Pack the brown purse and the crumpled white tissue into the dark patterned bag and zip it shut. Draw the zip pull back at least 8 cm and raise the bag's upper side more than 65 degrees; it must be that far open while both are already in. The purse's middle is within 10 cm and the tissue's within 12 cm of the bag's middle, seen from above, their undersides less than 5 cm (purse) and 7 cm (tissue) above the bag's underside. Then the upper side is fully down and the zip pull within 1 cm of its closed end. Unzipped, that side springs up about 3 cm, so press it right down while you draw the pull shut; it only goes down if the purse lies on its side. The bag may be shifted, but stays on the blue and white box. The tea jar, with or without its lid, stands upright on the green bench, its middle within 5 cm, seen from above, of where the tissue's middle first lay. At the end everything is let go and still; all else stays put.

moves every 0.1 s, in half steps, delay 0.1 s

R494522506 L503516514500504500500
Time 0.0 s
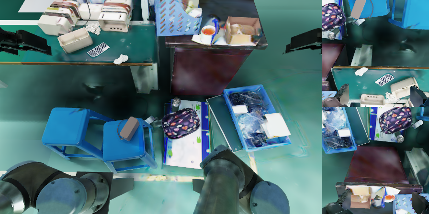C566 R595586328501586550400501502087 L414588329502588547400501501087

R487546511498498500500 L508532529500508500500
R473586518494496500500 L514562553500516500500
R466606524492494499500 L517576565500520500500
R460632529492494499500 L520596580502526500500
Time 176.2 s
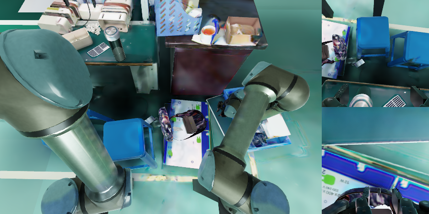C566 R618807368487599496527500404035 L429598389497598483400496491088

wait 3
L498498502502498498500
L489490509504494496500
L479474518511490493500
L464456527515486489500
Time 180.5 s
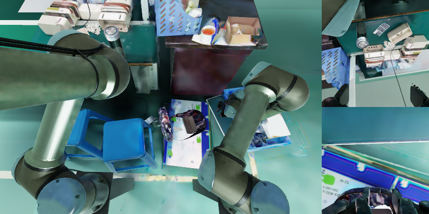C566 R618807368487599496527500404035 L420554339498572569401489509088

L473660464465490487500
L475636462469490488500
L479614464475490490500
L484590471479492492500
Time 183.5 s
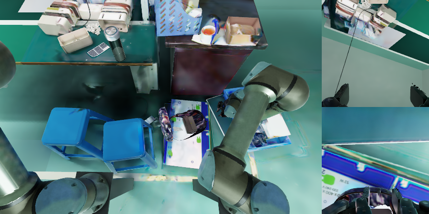C566 R618807368487599496527500404035 L369481337474545585409519463088

L425356450528478506500
L426360440528478506500
L429362435529478508500
L432366423529476508500
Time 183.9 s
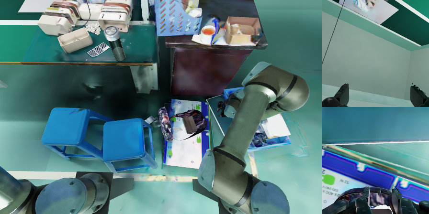C566 R618807368487599496527500404035 L355456328461529587414523454088

L434366415529476510500
L446384414527478510500
L456402419523482510500
L471430436518486507500
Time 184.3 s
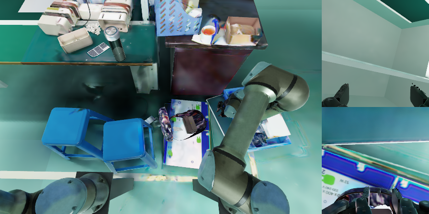C566 R618807368487599496527500404035 L345434313448511585420527447088

L478448448514488507500
L492472473508494505500
L497488488
hold
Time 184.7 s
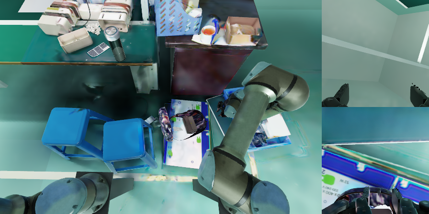C566 R618807368487599496527500404035 L342427307443505582422527444088

hold
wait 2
L477526538492500495500
L415606644471498486500
L331734776442496470500
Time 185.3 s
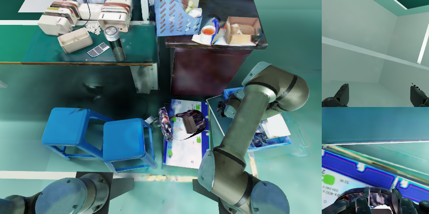C566 R618807368487599496527500404035 L338432314443510582422527443088

L363696722454496477500
L333790750440494467500
L403684643465496481500
L421652612471496484500
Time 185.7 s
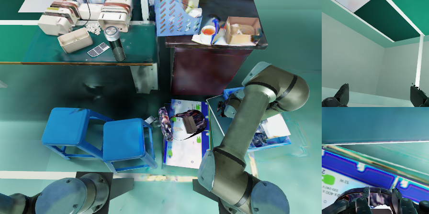C566 R618807368487599496527500404035 L309480360447549569429518432088

L404734627460496477500
L406732625460496477500
L427684597469498482500
L417768596458496475500
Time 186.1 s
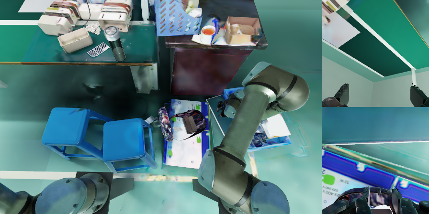C566 R618807368487599496527500404035 L297509376451565558431513428088

L423750587460496477500
L439700568467498482500
L442756550460498477500
L449734542465498479500
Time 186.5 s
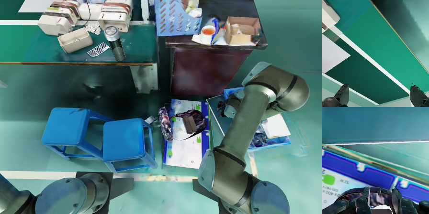C566 R618807368487599496527500404035 L286546388459581542434505425088

L433882541444494466500
L469702510469496482500
L466788501458496475500
L485682489473498484500
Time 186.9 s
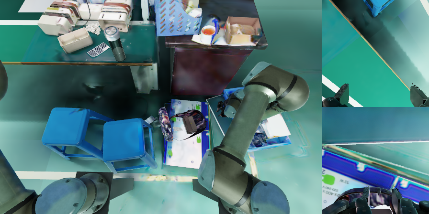C566 R618807368487599496527500404035 L277598393473595517436496424088

L489652491479498486500
L496540496494500496500
hold
hold
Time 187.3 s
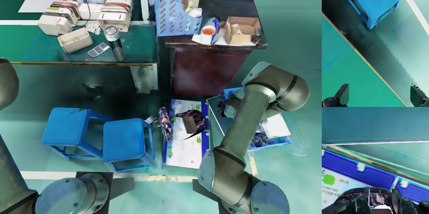C566 R618807368487599496527500404035 L276617392478597509436492424088

hold
hold
hold
hold
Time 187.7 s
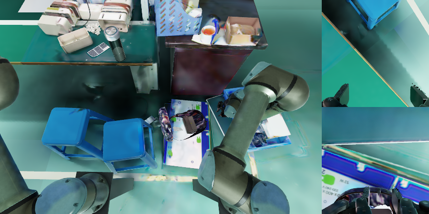C566 R618807368487599496527500404035 L276617392478597508436492424088

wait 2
L491490513
L484482527
L502496498488500493500
L527516460479500486500
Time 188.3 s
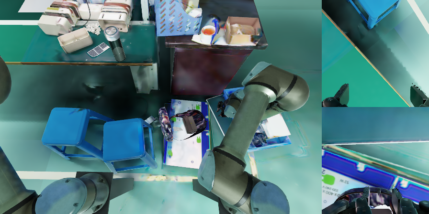C566 R618807368487599496527500404035 L274617394479598507436492424088

L543530435469500482500
L545532433469500482500
L550528423469500482500
L554528416469498480500
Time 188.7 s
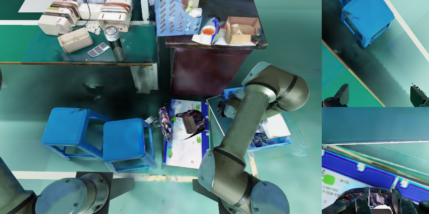C566 R618807368487599496527500404035 L282623382490599489434485426088

L566530401471500480500
L570530391473500482500
L548518427483500489500
L518504471492500495500
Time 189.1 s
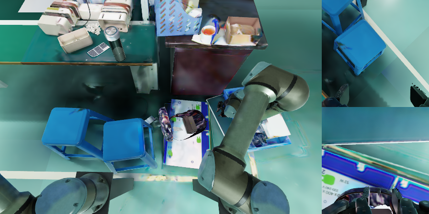C566 R618807368487599496527500404035 L293629364502596472432480429088

L500496500
hold
hold
hold
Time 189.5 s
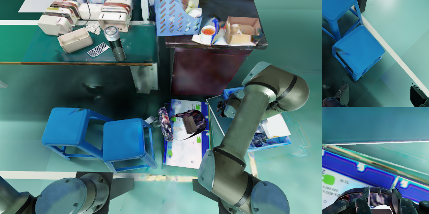C566 R618807368487599496527500404035 L293629364502596471432480429088

hold
hold
hold
hold
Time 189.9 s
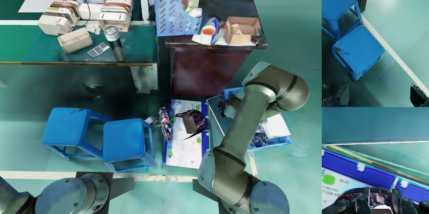C566 R618807368487599496527500404035 L293628364502596472432480429088

hold
L520512503500504500460
L542522505500506498460
L580544506500512496460
L600556503500516496460
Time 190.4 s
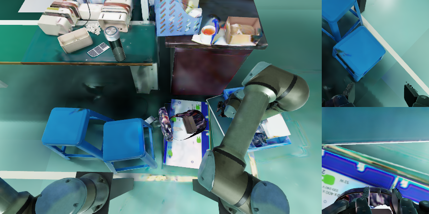C566 R618807368487599496527500404035 L300632365502596472430481431059

L620572501500520496460
L625576497502520496460
L627582493502520494465
L627582491504522496479
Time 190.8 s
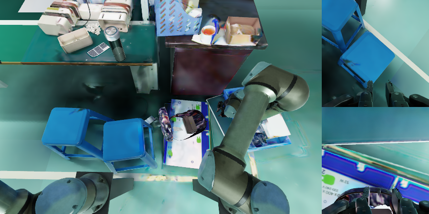C566 R618807368487599496527500404035 L322646364501596472421484441009

L623584489504522496492
L625586487506522496500
L623588485506522494500
L624588483506522494500
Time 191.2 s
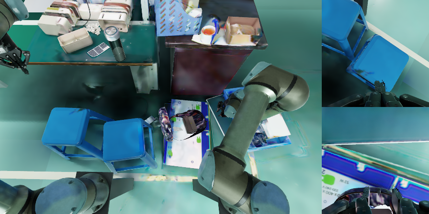C566 R618807368487599496527500404035 L344661362499597476413487452000

L622586483506524496500
L624586483506524496500
L624586483508526497500
L624588481508526495500
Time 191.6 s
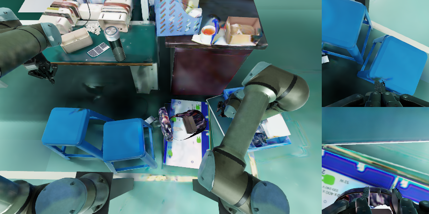C566 R618807368487599496527500404035 L367677359498598480407491465000

L624586479510528495500
L624586481510528495500
L626584481512528495500
L626582481510530495500
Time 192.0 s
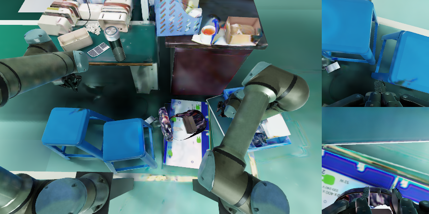C566 R618807368487599496527500404035 L389693356498599487402496481000

L628582479513532493500
L628582481513534493500
L630580482515534493500
L632578484514536495500
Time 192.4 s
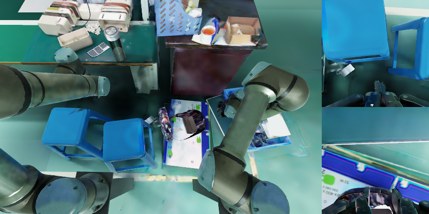C566 R618807368487599496527500404035 L412707353501600496400501502000

L634574482515536493500
L634574484515538493500
L636572482517538493500
L636572482517538493500
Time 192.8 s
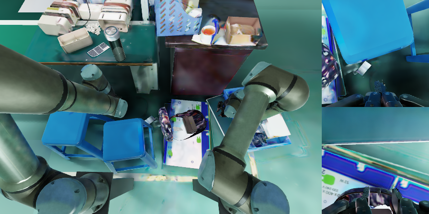C566 R618807368487599496527500404035 L437720350505600506403504526000

L634574480519538491500
L632574480517538491500
L630576474519538491500
L631576470519536491500
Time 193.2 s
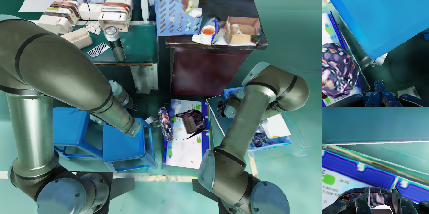C566 R618807368487599496527500404035 L461733347513598515413504548000

L623580463521536492500
L621582459519536491500
L603594460517532491500
L589602462515526493500
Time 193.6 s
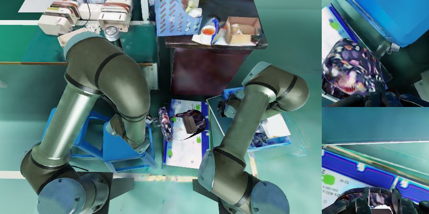C566 R618807368487599496527500404035 L483747340523594524426502567000

L552610478508514497500
L529610494504506498500
L516608507
L521606508
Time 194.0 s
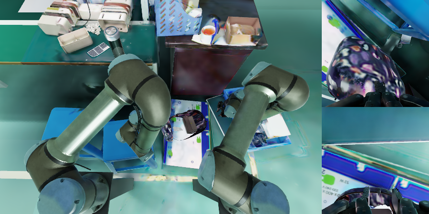C566 R618807368487599496527500404035 L491767338527593526430500571000

L551570514
L573538519
L595508523
L600502527
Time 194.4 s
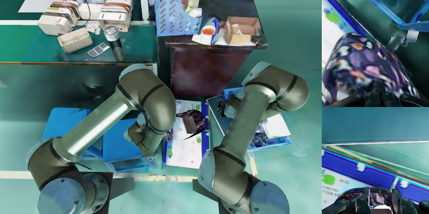C566 R618807368487599496527500404035 L502776341527593526430500571000

L614500531500504500500
L624504533500506502500
L632514536500510502500
L630522536500510502500
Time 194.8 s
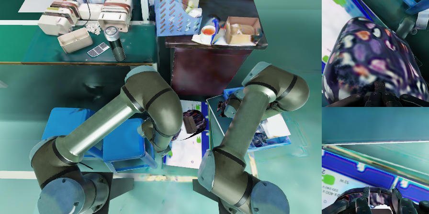C566 R618807368487599496527500404035 L524777347527593525432500574000

L626538533498512500500
L622550529498512502500
L614570527498514502500
L608580526498514502500
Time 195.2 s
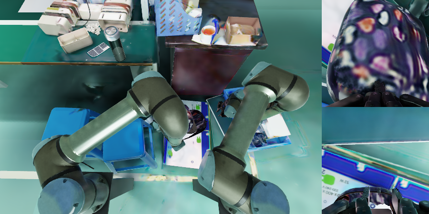C566 R618807368487599496527500404035 L547784353528593522438500579000

L593600519498514502500
L583608516498514502500
R488518495 L567618511498514502500
R479536492 L559618512498512502500
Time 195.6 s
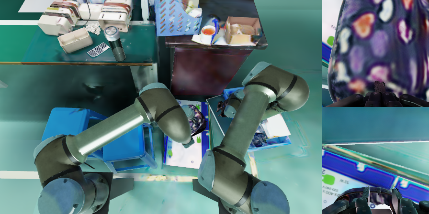C566 R618807368487599496527500404035 L563802357530594519446500584000

R459566487 L551614510498510502500
R449584486 L547608510500508502500
R443592482 L530594502500506502500
R447588484 L512586495
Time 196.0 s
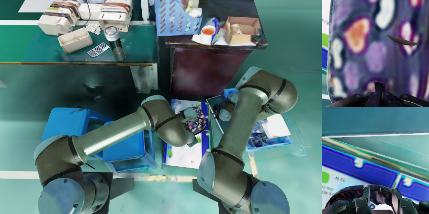C566 R609821366487599496527500404035 L572821359530594517450500587000

R461564487 L489562487
R471548492 L479544484
R486522495 L477524486
R494510500 L485516489
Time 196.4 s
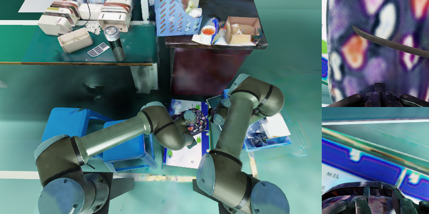C566 R603830364487599496527500404035 L571829358530594517451500587000

L490510493
L492510493
L494508496
L494508496
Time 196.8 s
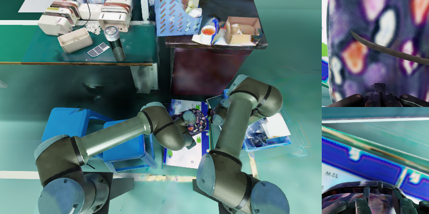C566 R603830364487599496527500404035 L571829358530594517450500587000

L494508496
L494508496
L494508496
L494508496
L494508496
L494508496
L494508496
L494508496
R504518500 L488512493
R510536501 L485516491
R510556499 L481520489
R506562494 L479524486
R502554494 L479524486
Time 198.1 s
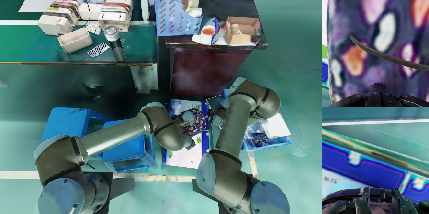C566 R605838365487599496527500404035 L569831357530594517450500587000

R500544494 L479522486
R498526494500500500464 L485516491
R498516494500500500464 L488512493
R498506494500500500464 L492510495
